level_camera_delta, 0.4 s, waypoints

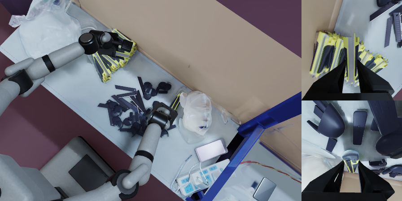R 80 1349 284, 32 91 25, -82 14 56, 36. L -161 1301 546, 22 97 -6, -26 -1 -97, 30. Camera 1368, 0 97 24, 100 0 0

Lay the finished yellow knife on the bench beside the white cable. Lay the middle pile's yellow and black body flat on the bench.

R499499502501500499464 L497503502500499500470
